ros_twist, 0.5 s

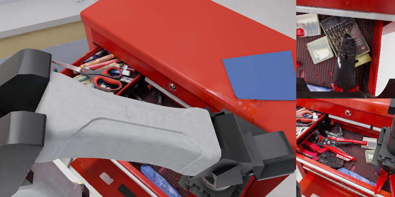R 203 -165 48, 30 4 -95, 10 -100 -1, 47. Camera 9 -192 605, 44 39 -81, 66 -75 0

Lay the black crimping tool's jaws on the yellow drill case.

twist: {linear: {x: -0.001, y: -0.001, z: -0.002}, angular: {x: 0.00, y: 0.00, z: -0.01}}
gripper: {position: 0.002}
